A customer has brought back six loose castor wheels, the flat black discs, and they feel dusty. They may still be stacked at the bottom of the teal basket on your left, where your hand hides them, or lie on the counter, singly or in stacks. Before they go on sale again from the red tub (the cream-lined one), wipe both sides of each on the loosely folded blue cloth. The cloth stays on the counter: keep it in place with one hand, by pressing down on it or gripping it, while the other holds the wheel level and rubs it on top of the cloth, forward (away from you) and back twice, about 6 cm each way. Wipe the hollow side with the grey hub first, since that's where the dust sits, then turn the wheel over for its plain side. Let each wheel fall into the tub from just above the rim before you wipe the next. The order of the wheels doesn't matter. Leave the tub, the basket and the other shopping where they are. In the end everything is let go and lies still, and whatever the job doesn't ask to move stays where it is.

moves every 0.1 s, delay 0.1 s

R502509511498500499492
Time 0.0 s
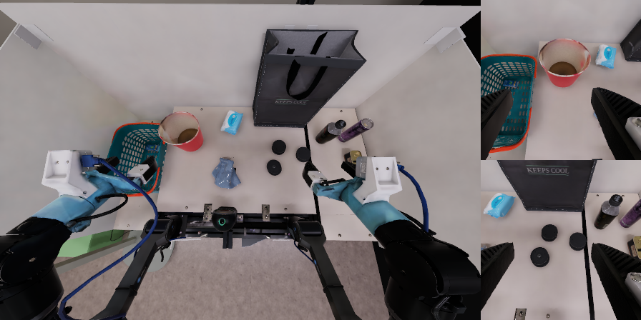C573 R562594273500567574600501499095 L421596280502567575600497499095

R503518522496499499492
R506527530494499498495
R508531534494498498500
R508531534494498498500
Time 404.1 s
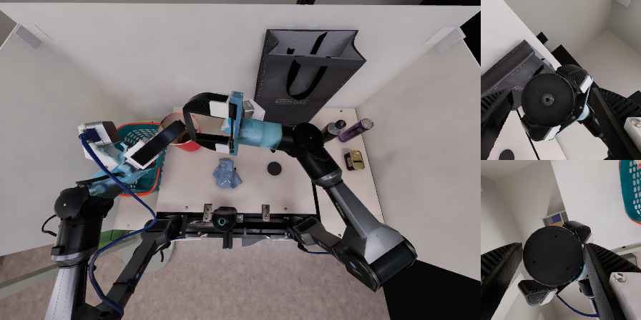C573 R471568291401500516494594467074 L469564290576489564534423446094

L506504505
L505505506
L503505505
L502505504
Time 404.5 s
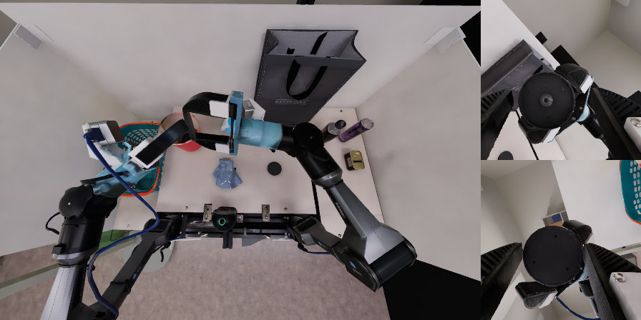C573 R471567291401499516494594468074 L470564291576489564534423446094

L501504503
L501504503
L501505503
L501505503
L501504503
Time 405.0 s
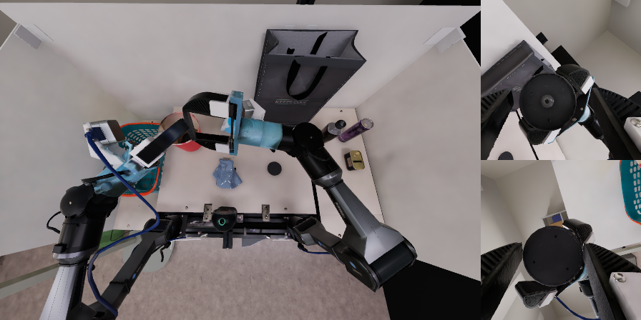C573 R471567291401499516494594468074 L470564291576489564534423446094

L501503502
L501502501
hold
hold
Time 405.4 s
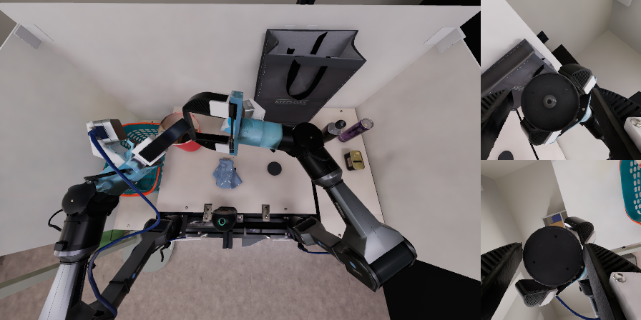C573 R471567291401499516494594468074 L471565292576490564534422447094

hold
hold
hold
hold
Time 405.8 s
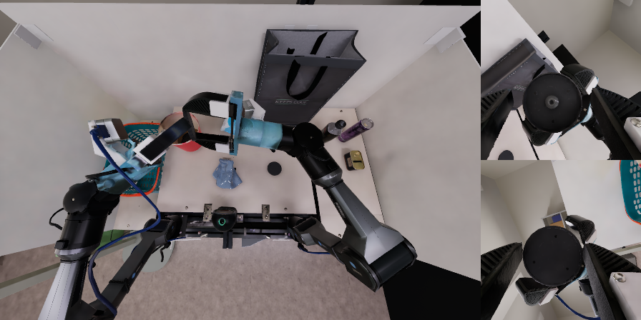C573 R471567291401499516494594468074 L471565292576490564534422448094

hold
L501503501500500500492
L502506501500500500492
L502505501500500500495
L501503501
L500501501500500499469
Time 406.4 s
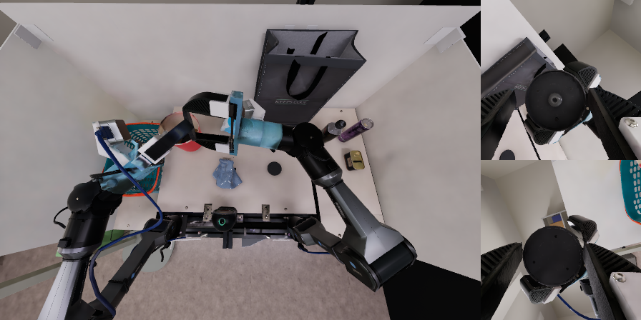C573 R471567291401499516494594468074 L471567293576491564535422448087

L500500500500500499469
L500501501500500500481
R501497499 L499501501500499500484
R501497499 L499501501500499500484
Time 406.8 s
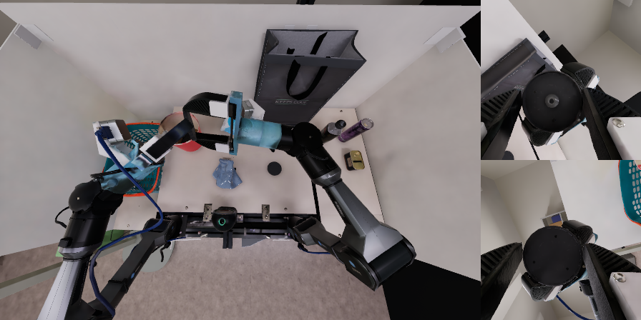C573 R471568292401500516495594468074 L471566293576490564534422447072

R501497499 L499501501500500500484
R501498499
R501498499
R500498499500500500514
R500498499500500500513
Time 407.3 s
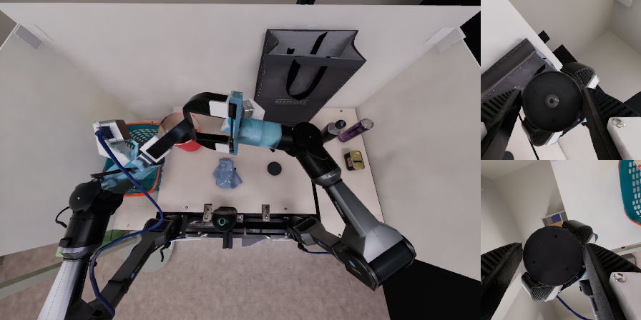C573 R471568292401500516494594468075 L471567293576490564534422447072

R500498499500500500510
hold
hold
hold
